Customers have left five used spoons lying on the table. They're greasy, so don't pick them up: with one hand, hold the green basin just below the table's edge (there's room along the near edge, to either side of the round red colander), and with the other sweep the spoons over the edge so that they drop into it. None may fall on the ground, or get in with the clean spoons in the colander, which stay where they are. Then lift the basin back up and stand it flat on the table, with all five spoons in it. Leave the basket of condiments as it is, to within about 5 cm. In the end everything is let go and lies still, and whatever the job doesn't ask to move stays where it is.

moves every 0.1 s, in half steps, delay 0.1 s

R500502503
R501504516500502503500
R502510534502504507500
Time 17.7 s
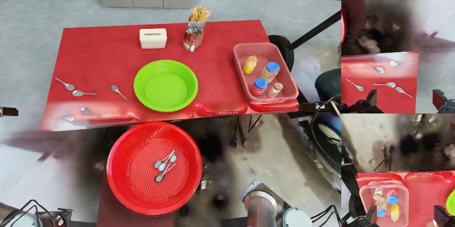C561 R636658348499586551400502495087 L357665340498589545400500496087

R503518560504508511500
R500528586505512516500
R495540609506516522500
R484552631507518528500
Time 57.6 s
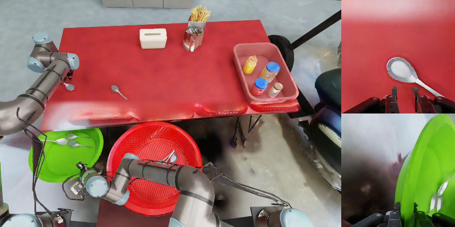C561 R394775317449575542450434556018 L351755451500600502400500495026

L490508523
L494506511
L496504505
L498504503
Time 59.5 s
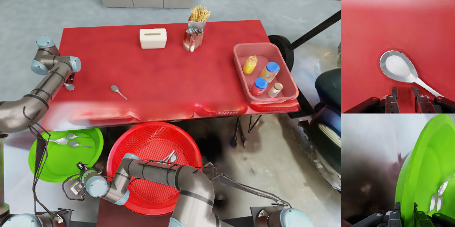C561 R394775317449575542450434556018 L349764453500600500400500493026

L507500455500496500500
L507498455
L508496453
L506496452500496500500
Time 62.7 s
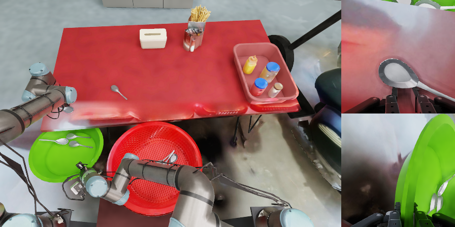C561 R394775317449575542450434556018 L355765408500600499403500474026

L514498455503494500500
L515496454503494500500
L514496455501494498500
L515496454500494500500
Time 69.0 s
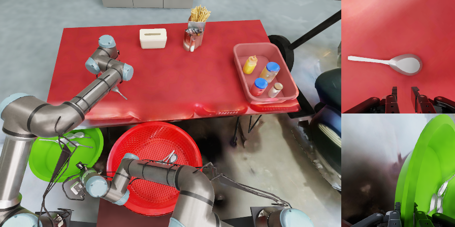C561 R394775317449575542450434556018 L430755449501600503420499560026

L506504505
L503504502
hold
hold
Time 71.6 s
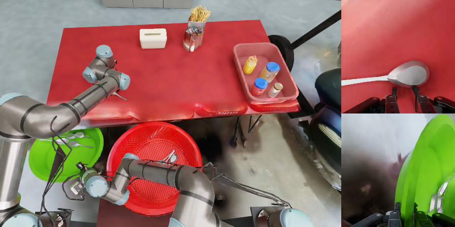C561 R394775317449575542450434556018 L424765439500600500422500563026

L466496462
L467496460
L467496460
L469496461
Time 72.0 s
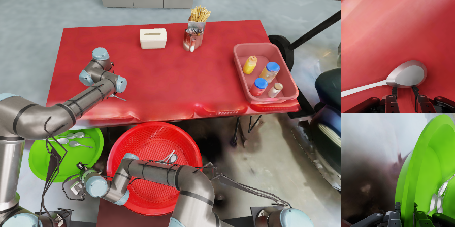C561 R394775317449575542450434556018 L420765435500600500422500563026

L468498463
L466498462
L466498462
L466496462
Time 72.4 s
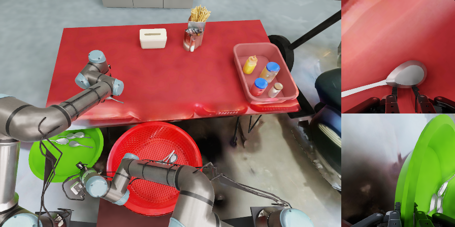C561 R394775317449575542450434556018 L417765430500600500422500563026

L467496460
L467496460
L467496460
L467496460
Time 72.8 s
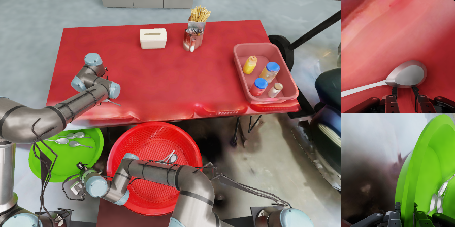C561 R394775317449575542450434556018 L413765425500600500422500563026

L468496463
L468498463
L466498462
L466498462
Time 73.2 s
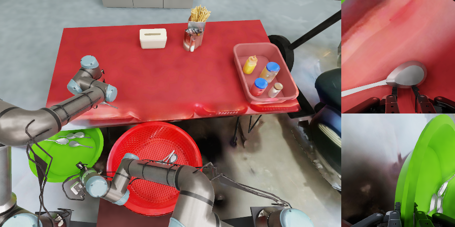C561 R394775317449575542450434556018 L409765421500600500422500563026

L467498460
L467496460
L469496461
L467496460
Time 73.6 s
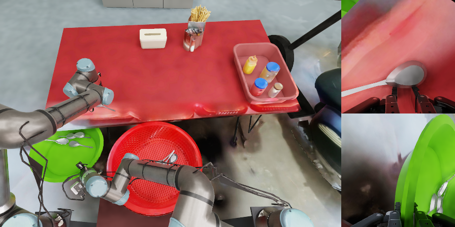C561 R394775317449575542450434556018 L406765416500600500422500563026

L467496460
L466498462
L466498462
L466498462
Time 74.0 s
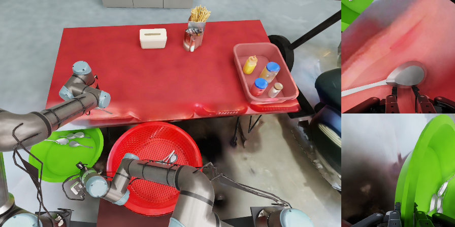C561 R394775317449575542450434556018 L402765412500600500422500563026

L467498460
L467498460
L467498460
L469496461
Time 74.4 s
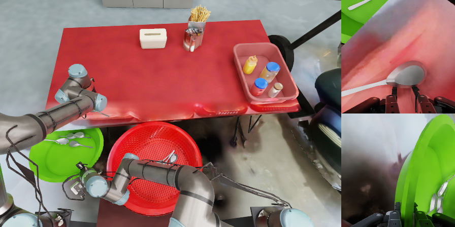C561 R394775317449575542450434556018 L398765407500600500422500563026

L469496461
L467496460
L466498462
L466498462
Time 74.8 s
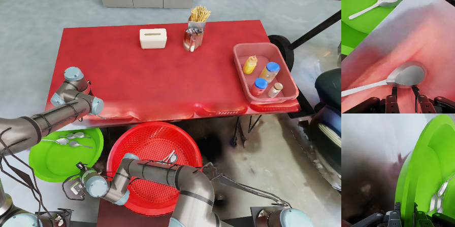C561 R394775317449575542450434556018 L395765403500600500422500563026

L466498462
L467498460
L467498460
L467498460
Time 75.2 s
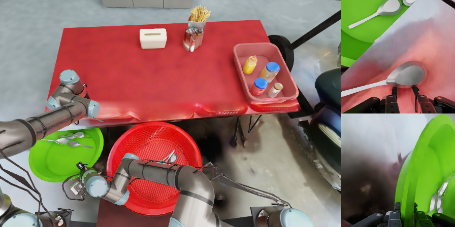C561 R394775317449575542450434556018 L391765398500600500422500563026

L467498460
L467498460
L467498460
L469498461
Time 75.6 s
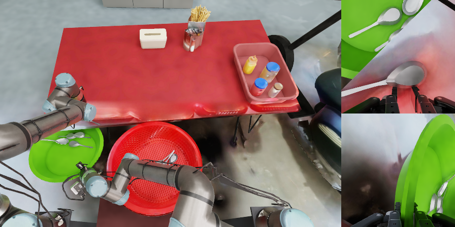C561 R394775317449575542450434556018 L387765393500600500422500563026

L467498460
L467498460
L467498460
L467498460
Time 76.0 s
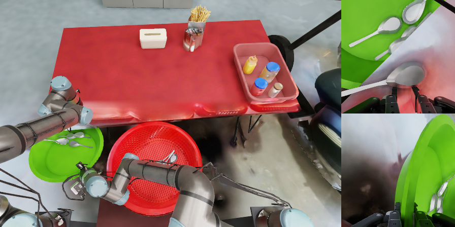C561 R394775317449575542450434556018 L384765389500600500422500563026

L467498460
L467498460
L467498460
L467498460
